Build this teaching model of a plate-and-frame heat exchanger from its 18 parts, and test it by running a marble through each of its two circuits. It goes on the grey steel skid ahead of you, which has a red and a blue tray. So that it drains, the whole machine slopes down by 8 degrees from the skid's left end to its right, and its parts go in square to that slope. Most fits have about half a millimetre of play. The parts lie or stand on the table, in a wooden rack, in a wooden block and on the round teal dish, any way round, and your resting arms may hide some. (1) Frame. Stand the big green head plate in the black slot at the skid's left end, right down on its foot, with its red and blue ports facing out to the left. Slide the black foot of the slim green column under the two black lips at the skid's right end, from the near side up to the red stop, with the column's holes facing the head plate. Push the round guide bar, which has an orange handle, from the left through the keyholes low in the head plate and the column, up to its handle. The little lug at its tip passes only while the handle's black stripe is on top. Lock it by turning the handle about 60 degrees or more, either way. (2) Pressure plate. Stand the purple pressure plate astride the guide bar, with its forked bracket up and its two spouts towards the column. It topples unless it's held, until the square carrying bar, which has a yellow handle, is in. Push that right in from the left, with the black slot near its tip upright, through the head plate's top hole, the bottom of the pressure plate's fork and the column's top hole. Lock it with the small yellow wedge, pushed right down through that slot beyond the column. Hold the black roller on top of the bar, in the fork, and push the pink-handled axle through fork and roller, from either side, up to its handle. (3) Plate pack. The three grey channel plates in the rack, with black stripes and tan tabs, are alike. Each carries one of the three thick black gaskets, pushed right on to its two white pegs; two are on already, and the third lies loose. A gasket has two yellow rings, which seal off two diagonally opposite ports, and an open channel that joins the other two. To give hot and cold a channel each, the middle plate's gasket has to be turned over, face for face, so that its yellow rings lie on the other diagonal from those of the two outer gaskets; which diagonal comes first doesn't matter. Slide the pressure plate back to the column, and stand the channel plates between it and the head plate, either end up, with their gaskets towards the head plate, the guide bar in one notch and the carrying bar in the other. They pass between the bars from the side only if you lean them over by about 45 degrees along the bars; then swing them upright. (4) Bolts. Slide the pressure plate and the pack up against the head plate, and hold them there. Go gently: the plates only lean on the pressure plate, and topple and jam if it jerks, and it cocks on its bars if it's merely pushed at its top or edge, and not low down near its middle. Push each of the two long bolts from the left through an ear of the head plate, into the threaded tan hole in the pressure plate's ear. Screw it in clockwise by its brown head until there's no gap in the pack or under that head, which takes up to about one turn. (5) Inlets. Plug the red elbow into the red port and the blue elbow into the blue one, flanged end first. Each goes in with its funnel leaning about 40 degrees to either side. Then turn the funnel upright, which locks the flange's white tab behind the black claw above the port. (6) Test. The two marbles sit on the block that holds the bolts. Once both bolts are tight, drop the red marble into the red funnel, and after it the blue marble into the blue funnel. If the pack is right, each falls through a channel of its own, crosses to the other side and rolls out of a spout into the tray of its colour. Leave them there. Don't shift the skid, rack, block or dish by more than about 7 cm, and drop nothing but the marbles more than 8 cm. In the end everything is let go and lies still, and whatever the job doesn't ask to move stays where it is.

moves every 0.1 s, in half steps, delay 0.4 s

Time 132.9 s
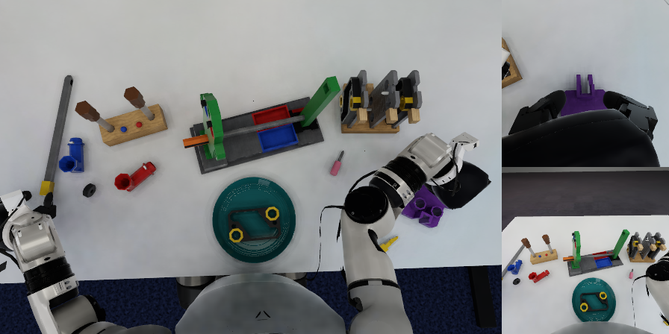C578 R605659283531583546587494452048e548625257 L391664266504579561400501505035e432630215

L500500500500500500505
L500498502500500500505
L500498502500500500505
R502506502 L500500500500500500505
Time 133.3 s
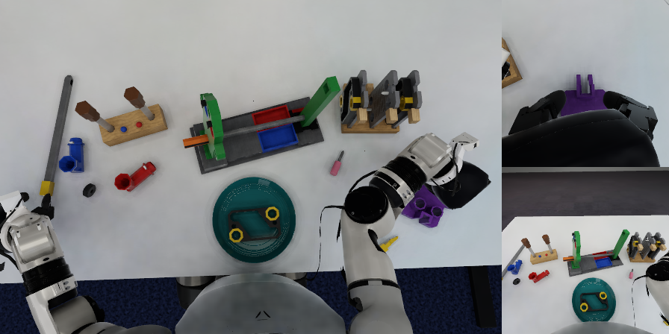C578 R605659283531583546587494452048e548625257 L390664265503580560400500505035e432630215

R504510504 L500500500500500500505
R506518508 L500500500500500500505
R505520512 L500500500500500500505
R503520514 L500500500500500500505
R499514512 L500500500500500500505
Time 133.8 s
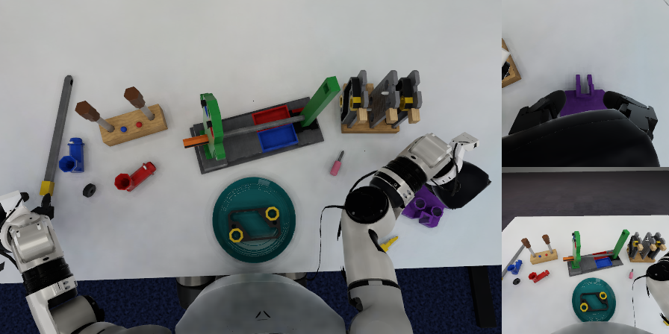C578 R605659283532583546587494451048e549625257 L390663265503580560400500505035e432630215

R499512512 L500500500500500500505
R501510512 L500500500500500500505
R501512512 L500500500500500500505
R497510512 L500500500500500500505
